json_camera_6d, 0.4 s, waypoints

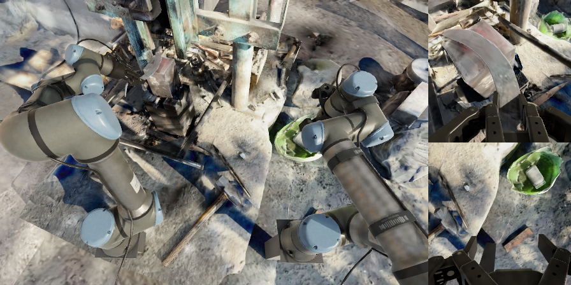R 381 -44 920, -2 36 93, 99 -15 8, 88. L -339 -294 1119, 55 7 84, 53 74 -41, 30. Camera 1249, 0 -48 -88
{"right": {"position": [0.381, -0.044, 0.920], "rotation": [-0.165, -0.922, 0.352, 0.986, -0.146, 0.079], "gripper": 0.088}, "left": {"position": [-0.339, -0.294, 1.119], "rotation": [0.649, -0.667, -0.366, 0.531, 0.742, -0.410], "gripper": 0.030}}

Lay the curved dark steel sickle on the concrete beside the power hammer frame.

{"right": {"position": [0.381, -0.044, 0.920], "rotation": [-0.163, -0.922, 0.350, 0.986, -0.145, 0.079], "gripper": 0.088}, "left": {"position": [-0.343, -0.276, 1.100], "rotation": [0.646, -0.670, -0.365, 0.536, 0.739, -0.408], "gripper": 0.000}}
